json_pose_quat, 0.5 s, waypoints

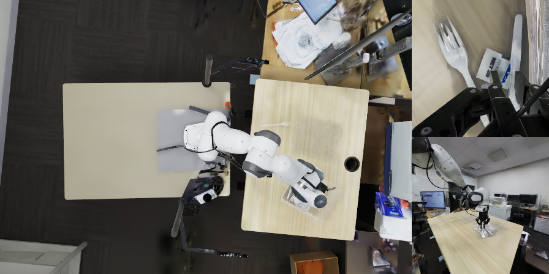R 520 -324 28, -1 1 -100, 78 -62 -1, 22. Camera -66 0 2023, 2 0 -100, 100 -2 2
{"arm": {"position": [0.520, -0.324, 0.028], "rotation": [0.006, -0.901, -0.434, 0.002], "gripper": 0.022}}

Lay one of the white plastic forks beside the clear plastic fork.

{"arm": {"position": [0.524, -0.331, 0.015], "rotation": [0.001, -0.897, -0.443, -0.002]}}
